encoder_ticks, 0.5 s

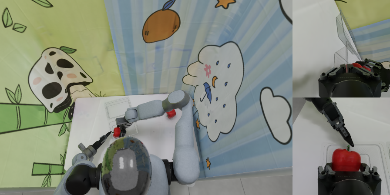R joints 21 83 -96 92 67 -26 -16, 330 149 45, -11 44 -89, 97 23 0, 72. L joints 114 -51 -34 -106 -94 19 20, 334 208 57, 74 -58 -34, 11 -41 91, 7. Camera -44 -47 1294, 48 -3 -88, -5 -100 0
2283,2991,959,3095,2811,1753,1865,72,3350,1470,1662,840,979,2262,2270,7

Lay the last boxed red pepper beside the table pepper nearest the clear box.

2334,2953,973,3145,2823,1739,1845,50,3350,1470,1662,840,979,2262,2270,0
